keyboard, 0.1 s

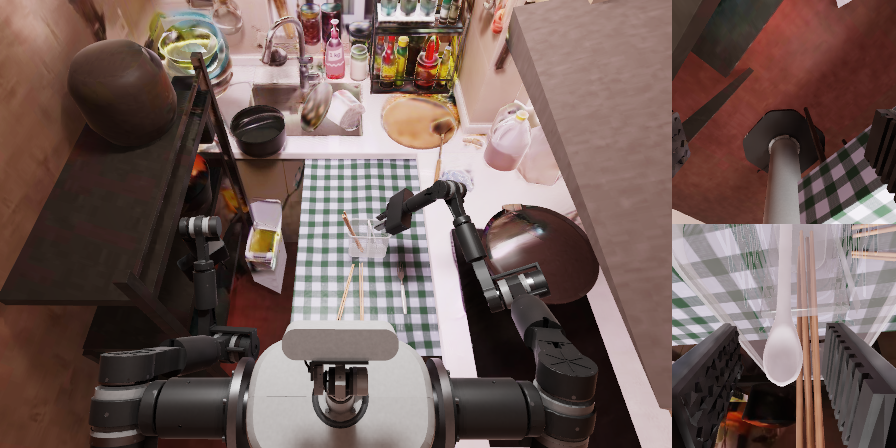R 142 1176 789, -57 81 12, -19 2 -98, 36. L -420 1212 613, 0 100 1, 76 -1 65, 80. Camera 1359, -1 83 56, 100 1 0

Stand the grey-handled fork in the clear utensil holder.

R> d4 r4 x1
